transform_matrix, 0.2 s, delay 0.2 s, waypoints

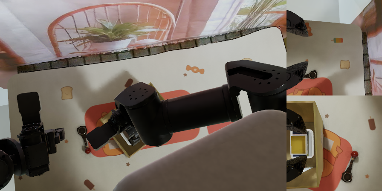R 289 81 50, -6 14 -99, 90 43 1, 53. L 316 311 157, 34 17 -93, 0 -98 -18, 60. Camera 148 48 1028, 25 -5 -97, -19 -98 0
right matrix: -0.429 0.901 -0.061 0.289 0.890 0.433 0.140 0.081 0.153 0.005 -0.988 0.050; gripper: 0.053
left matrix: 0.941 0.000 0.339 0.316 -0.059 -0.984 0.165 0.311 0.334 -0.176 -0.926 0.157; gripper: 0.060

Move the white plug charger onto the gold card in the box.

right matrix: -0.434 0.899 -0.059 0.288 0.888 0.438 0.143 0.081 0.155 0.010 -0.988 0.060; gripper: 0.059
left matrix: 0.943 0.006 0.332 0.316 -0.050 -0.986 0.160 0.310 0.328 -0.168 -0.930 0.157
